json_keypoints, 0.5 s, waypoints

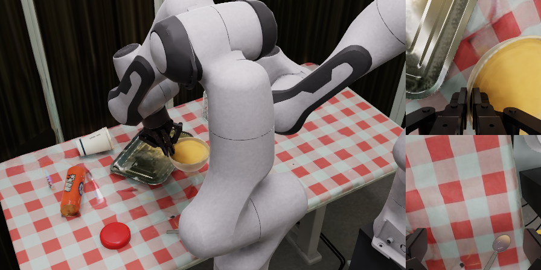R 273 79 179, 4 9 -100, -98 21 -2, 85. L 474 191 119, -13 -24 -96, -47 -84 28, 5. Camera -538 626 1059, 69 -37 -63, -47 -88 0
{"right": {"points": [268.1, 68.2, 298.8, 324.0, 67.8, 180.3, 221.6, 90.4, 178.4]}, "left": {"points": [489.7, 219.8, 234.6, 467.8, 180.6, 122.6, 479.4, 201.3, 115.8]}}

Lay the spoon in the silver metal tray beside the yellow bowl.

{"right": {"points": [273.2, 220.2, 213.5, 319.8, 196.8, 93.4, 228.3, 248.2, 93.7]}, "left": {"points": [576.5, 241.6, 233.9, 576.2, 198.5, 121.5, 576.4, 217.7, 115.9]}}
